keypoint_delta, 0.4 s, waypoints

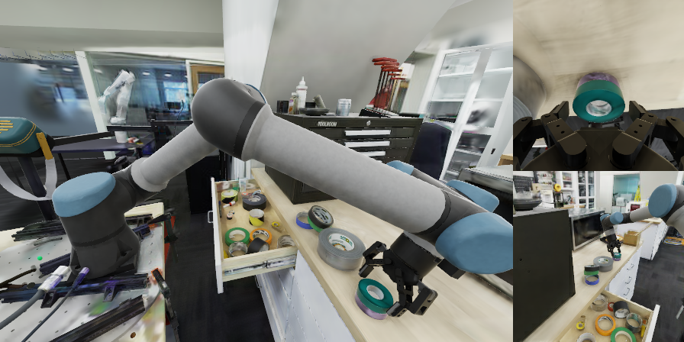R 298 418 294, -44 90 -5, 13 1 -99, 85. Camera 462, 1 36 93, 100 -2 0

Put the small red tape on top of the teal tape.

R505468502499501504500501495
